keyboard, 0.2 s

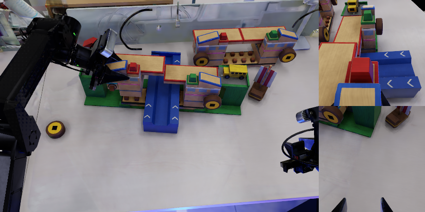R 306 534 266, -20 71 68, 96 0 28, 31. L -83 563 491, 92 40 -5, -8 4 -100, 31. Camera 710, 1 83 56, 100 -1 0

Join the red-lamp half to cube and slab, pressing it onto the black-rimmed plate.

L> f1 w1 x31
